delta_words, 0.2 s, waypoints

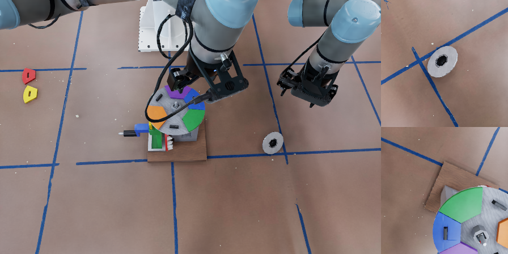R 34 506 361, -10 97 20, -90 0 -43, 87. L 353 626 398, 4 100 2, -89 3 46, 88. Camera 804, 4 90 43, 100 -4 0

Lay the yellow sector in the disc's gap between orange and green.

R up 2 away 1 tipaway 0 open 1 L right 0 close 1
